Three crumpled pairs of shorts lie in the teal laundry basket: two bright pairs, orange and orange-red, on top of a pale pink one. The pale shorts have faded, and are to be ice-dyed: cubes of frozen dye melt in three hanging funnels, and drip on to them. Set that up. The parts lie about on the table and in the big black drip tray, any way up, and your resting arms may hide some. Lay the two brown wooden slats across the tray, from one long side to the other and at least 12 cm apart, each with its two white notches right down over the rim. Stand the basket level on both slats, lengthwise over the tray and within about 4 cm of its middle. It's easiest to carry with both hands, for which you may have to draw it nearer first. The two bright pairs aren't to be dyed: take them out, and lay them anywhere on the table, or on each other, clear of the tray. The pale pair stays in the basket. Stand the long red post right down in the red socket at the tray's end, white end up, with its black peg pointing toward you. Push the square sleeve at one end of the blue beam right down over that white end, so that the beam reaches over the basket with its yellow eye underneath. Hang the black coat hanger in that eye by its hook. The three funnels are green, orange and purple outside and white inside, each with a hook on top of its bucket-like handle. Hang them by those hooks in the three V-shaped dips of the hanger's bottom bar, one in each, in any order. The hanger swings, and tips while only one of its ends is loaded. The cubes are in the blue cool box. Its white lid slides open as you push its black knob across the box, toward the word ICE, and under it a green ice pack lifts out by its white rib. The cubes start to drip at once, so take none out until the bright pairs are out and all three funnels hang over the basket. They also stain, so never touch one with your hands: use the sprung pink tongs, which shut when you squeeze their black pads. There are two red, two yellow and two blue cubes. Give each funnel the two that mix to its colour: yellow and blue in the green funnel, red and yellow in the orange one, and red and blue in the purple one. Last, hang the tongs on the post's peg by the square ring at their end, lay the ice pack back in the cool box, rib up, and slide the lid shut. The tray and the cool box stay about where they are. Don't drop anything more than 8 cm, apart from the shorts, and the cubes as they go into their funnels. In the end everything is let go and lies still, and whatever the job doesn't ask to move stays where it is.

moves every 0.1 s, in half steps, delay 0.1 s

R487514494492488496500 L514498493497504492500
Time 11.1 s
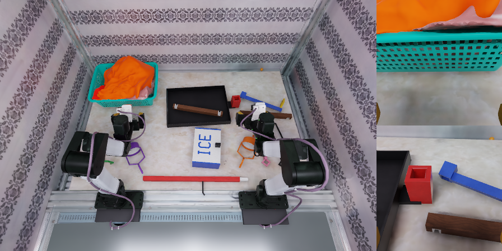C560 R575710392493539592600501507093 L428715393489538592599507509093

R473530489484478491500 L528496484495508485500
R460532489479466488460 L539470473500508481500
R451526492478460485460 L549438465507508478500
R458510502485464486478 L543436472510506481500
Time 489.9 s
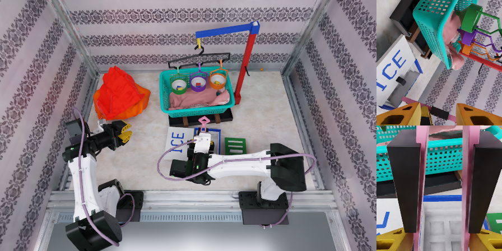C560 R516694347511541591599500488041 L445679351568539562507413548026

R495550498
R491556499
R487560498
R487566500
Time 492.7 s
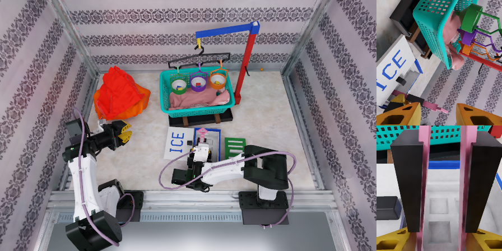C560 R515714346510541591599500489034 L445679351568539562507413548026

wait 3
R502492499
R503486501
R503478501
R503472501
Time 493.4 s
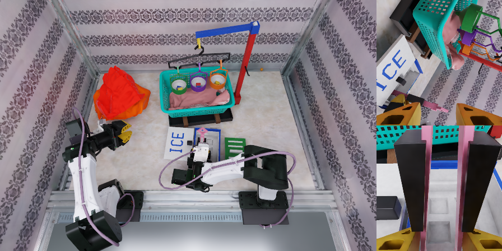C560 R515714346510541591599500489031 L445679351568539562507413548026

R503458501
R499446503
R498430505
R498422505
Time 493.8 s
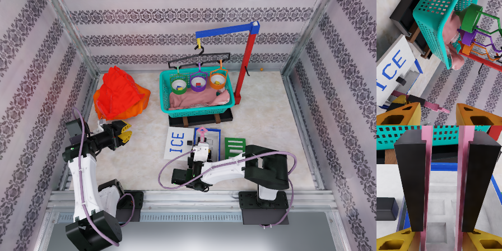C560 R516711346511541591599497489031 L445679351568539562507413548026

R499410504
R501402504
R504398505
R508400506
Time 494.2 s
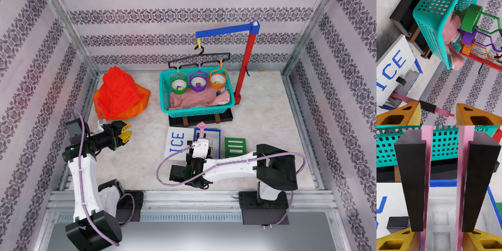C560 R514700346509541591599501489031 L445679351568539562507413548026

R512426504
R514450504
R514468504
R510472505
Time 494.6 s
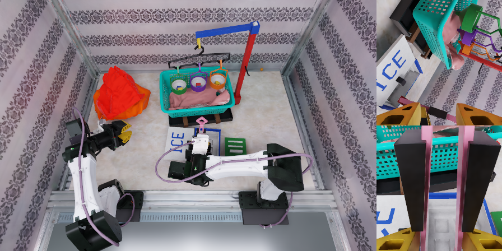C560 R514694346510541591599499490031 L445679351568539562507413548026

R508470506
R506470504
R503472503
R501480502
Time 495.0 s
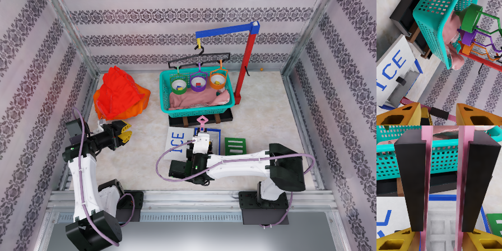C560 R515692346510541591599499490031 L445679351568539562507413548026

R501492502
hold
hold
hold
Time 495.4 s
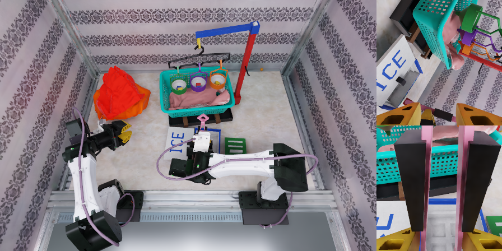C560 R515690347510540591599499490031 L445679351568539562507413548026

hold
R491494510496496501500
R484486521492490501500
R486464545494488506500
R485444560497488516500
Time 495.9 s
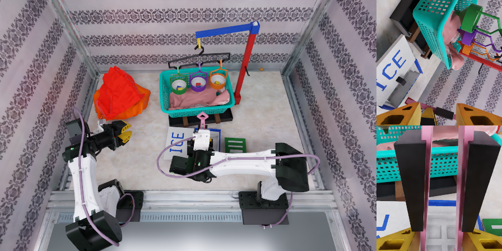C560 R516689349510542590599495491031 L445679351568539562507413548026

R482432581503488520500
R477432591507486519500
R468444594510482516500
R463450592512480515500
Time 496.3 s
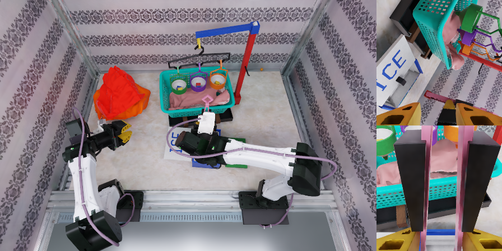C560 R519679364508542590600501491031 L445679351568539562507413548026

R458454585514480514500
R476438587518480515500
R491424594522482515500
R509402592529482517500
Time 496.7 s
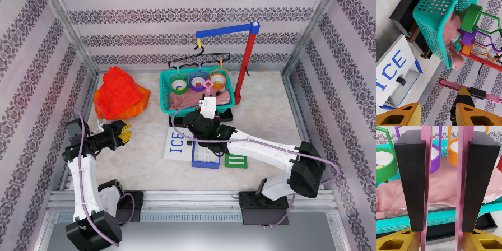C560 R521674377505539592600500494031 L445679351568539562507413548026

R519382584535480520500
R519380572538478518500
R517390566540476516500
R505414556536476513500
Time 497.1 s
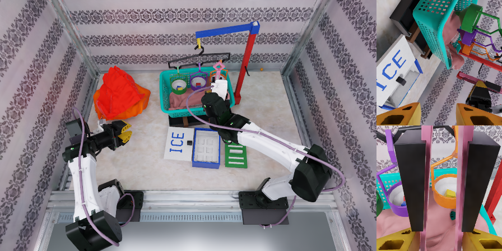C560 R530664388504530595600502496031 L445679351568539562507413548026

R500442553532474508500
R496460548529474504500
R495472544529476503500
R489474540527478503500
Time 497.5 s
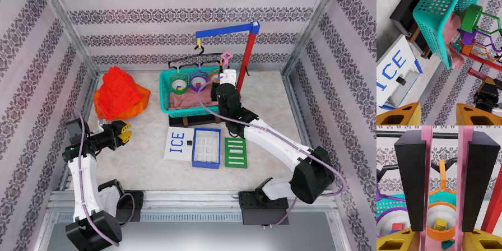C560 R536658397500522598600501500031 L445679351568539562507413548026

R478478529524478506500
R475484526521480505500
R477494525518480504500
R480500526517482505500
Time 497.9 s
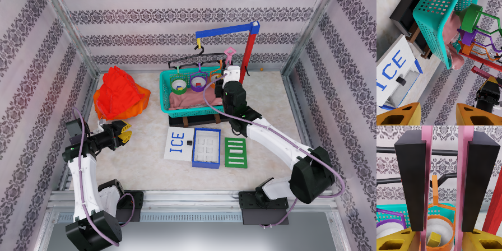C560 R539656400497516599600499503031 L445679351568539562507413548026

R480502526517484505500
R477502525517484505500
R477500525517482505500
R481500524517484505500
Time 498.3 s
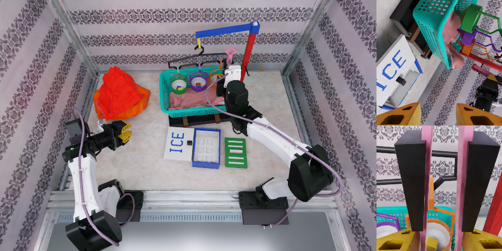C560 R540657403495514599600497505031 L445679351568539562507413548026

R479496518515484505500
R473496514513486506500
R472496510513486506500
R472496510513486508500
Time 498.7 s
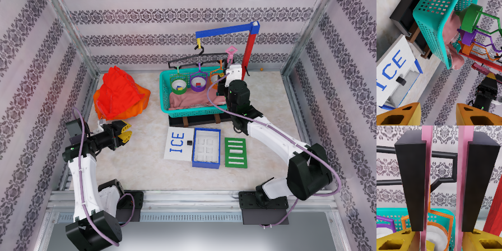C560 R541657404494513599600496506031 L445679351568539562507413548026

R472494510513486508500
R474496509512488509500
R477494508511490507500
R484484503511492507500
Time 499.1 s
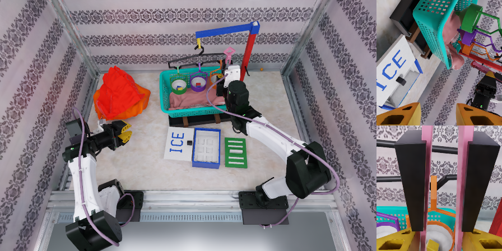C560 R539660405491513599599496510031 L445679351568539562507413548026

R490474501513496508500
R494472502513498506500
R498478501508500506500
R500488500
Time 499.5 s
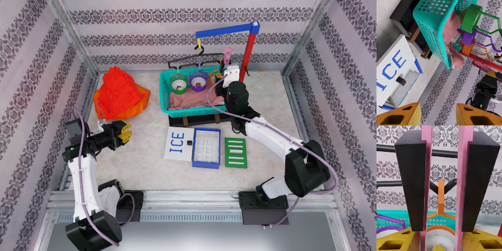C560 R538657405488508599599499512031 L445679351568539562507413548026

R500496500
hold
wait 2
R498510520503500501500
R496518536
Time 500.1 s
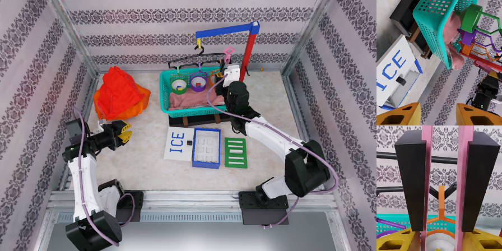C560 R538657406488507599599499512031 L445679351568539562507413548026

R496520537
R498512537505500502500
R498492530510500505500
R496484529513500506500
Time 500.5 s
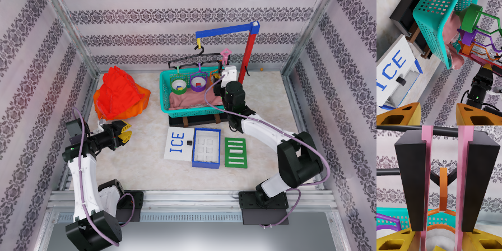C560 R537664411488509599599499512031 L445679351568539562507413548026

R497480522510500505500
R498478520510500503500
R500476519510500503500
R499478522510500503500
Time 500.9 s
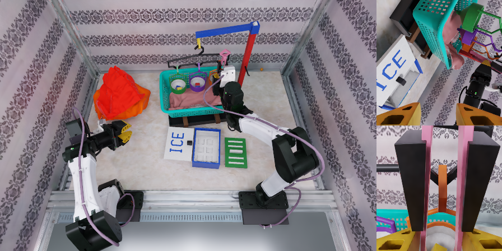C560 R536666413488508599599499512031 L445679351568539562507413548026

R499484522508500504500
R499486522507500502500
R500484517507500502500
R498480513505500502500
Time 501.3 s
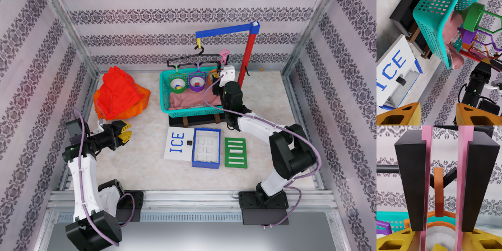C560 R536668415488507599599499512031 L445679351568539562507413548026

R500478511
R501476510
R501478510
R501480508
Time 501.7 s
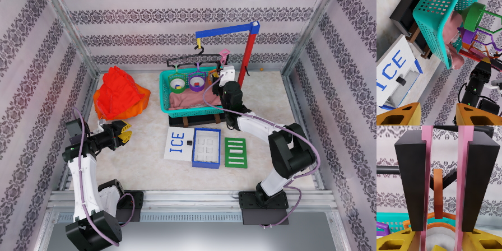C560 R536667415488506599599500512031 L445679351568539562507413548026

R500484506
R499492504
hold
hold
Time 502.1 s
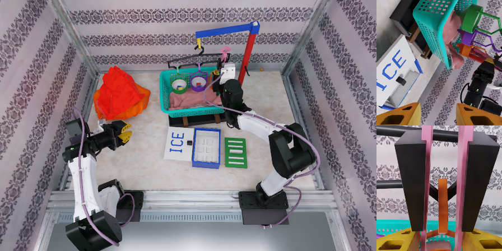C560 R536664416488504599599501512031 L445679351568539562507413548026

R500504500
R500504500
hold
hold
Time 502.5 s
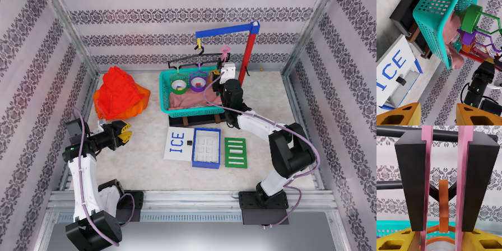C560 R536664417488504599599501512031 L445679351568539562507413548026

R500504500
R500504500
hold
hold
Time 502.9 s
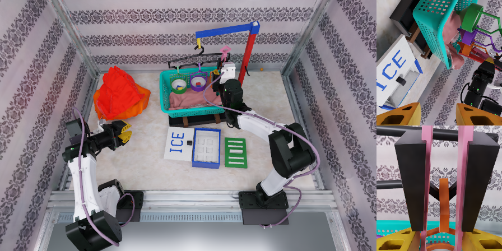C560 R536664417488504599599501512031 L445679351568539562507413548026

hold
hold
hold
hold
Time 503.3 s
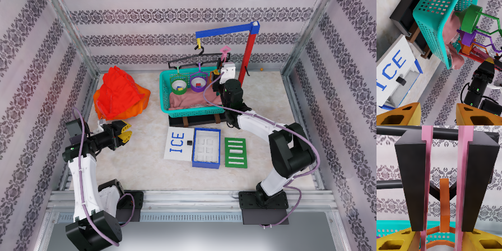C560 R536665417488504599599500512031 L445679351568539562507413548026

hold
hold
hold
hold
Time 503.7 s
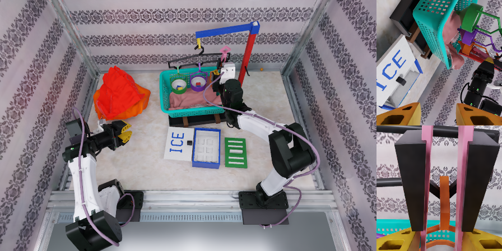C560 R536665417488505599599500512031 L445679351568539562507413548026

hold
hold
hold
hold
hold
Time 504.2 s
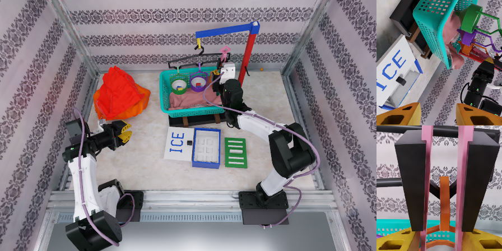C560 R536665417488505599599500512031 L445679351568539562507413548026

hold
hold
hold
hold
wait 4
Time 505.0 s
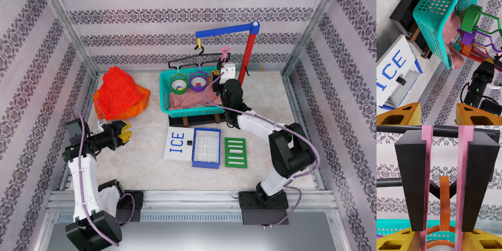C560 R536665417488505599599500512031 L445679351568539562507413548026

hold
hold
hold
hold
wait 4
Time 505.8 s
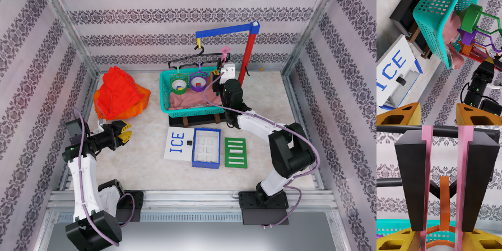C560 R536665417488505599599500512031 L445679351568539562507413548026

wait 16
R500500500500500500510
R500500500500500500510
R500500500500500500506
hold
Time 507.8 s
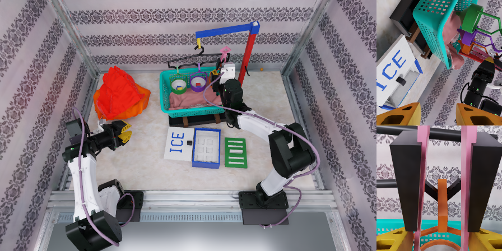C560 R536665417488505599599500512041 L445679351568539562507413548026

hold
hold
hold
hold
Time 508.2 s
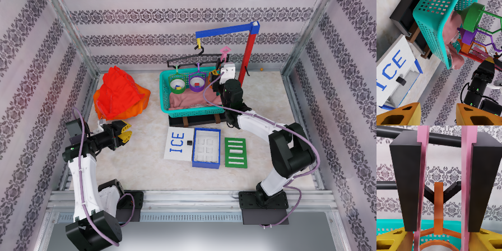C560 R536665417488505599599500512041 L445679351568539562507413548026

R505498485497502497500
R512496468492504496500
R510484450492500494500
R507466432494496494500
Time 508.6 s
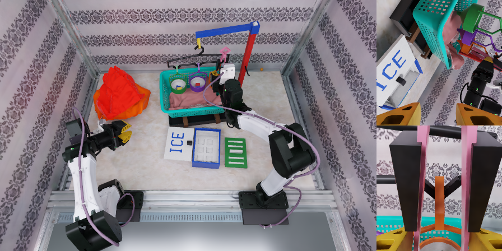C560 R537666416488509599599499512041 L445679351568539562507413548026

R503454412495486493484
R497460401495476491484
R496482418493476492491
R510498422492472490500
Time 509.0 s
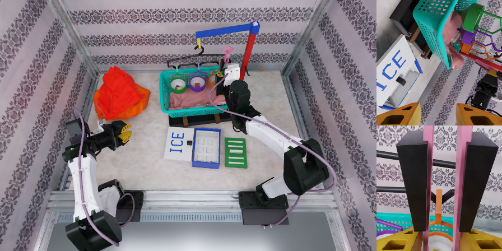C560 R538656406483507598599498517027 L445679351568539562507413548026

R526510423492468490500
R533514427492468490500
R551510435495472491500
R553516445497472491500
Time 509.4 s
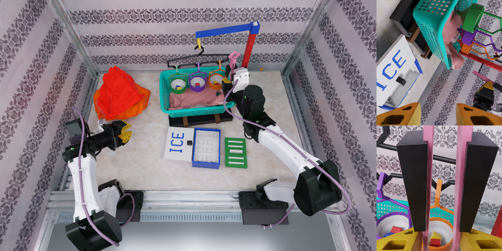C560 R544654396470509595595494530027 L445679351568539562507413548026

R546530452495474491500
R548540457495476491500
R550540461497476492500
R547534464498478494500
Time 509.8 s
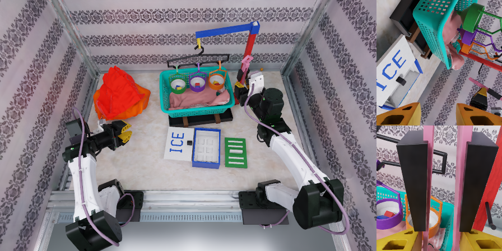C560 R557657392465512593593491536027 L445679351568539562507413548026

R535548468494478494500
R520562472487474494500
R518582472481474494500
R509570478484480497500
